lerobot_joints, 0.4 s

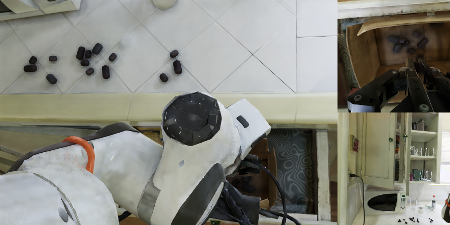R joints -14 15 -21 -148 19 162 -22, 339 -278 -73, -1 0 -100, 52 85 0, 13. Camera 174 -311 711, 38 11 -92, -35 -90 -26
{"j1.pos": -14.4, "j2.pos": 15.2, "j3.pos": -21.2, "j4.pos": -147.7, "j5.pos": 19.0, "j6.pos": 162.1, "j7.pos": -21.6, "grip.pos": 15}

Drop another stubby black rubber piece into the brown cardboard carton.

{"j1.pos": -11.8, "j2.pos": 11.1, "j3.pos": -24.6, "j4.pos": -148.5, "j5.pos": 14.3, "j6.pos": 159.1, "j7.pos": -17.7, "grip.pos": 48}
